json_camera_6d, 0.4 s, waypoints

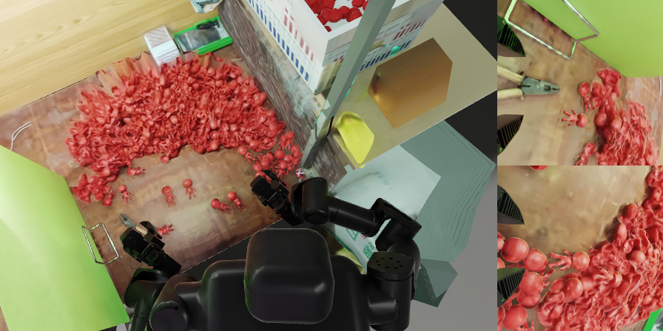R 44 50 1198, -35 -38 85, 68 -73 -5, 48. L -386 230 1124, -61 -24 76, 62 -73 27, 66. Camera 1220, -1 -31 -95
{"right": {"position": [0.044, 0.050, 1.198], "rotation": [-0.648, -0.559, -0.517, 0.676, -0.734, -0.054], "gripper": 0.048}, "left": {"position": [-0.386, 0.230, 1.124], "rotation": [-0.489, -0.640, -0.593, 0.624, -0.732, 0.274], "gripper": 0.066}}

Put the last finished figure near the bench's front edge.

{"right": {"position": [0.053, 0.044, 1.197], "rotation": [-0.670, -0.527, -0.523, 0.648, -0.759, -0.065], "gripper": 0.049}, "left": {"position": [-0.386, 0.230, 1.124], "rotation": [-0.489, -0.640, -0.593, 0.625, -0.731, 0.274], "gripper": 0.067}}
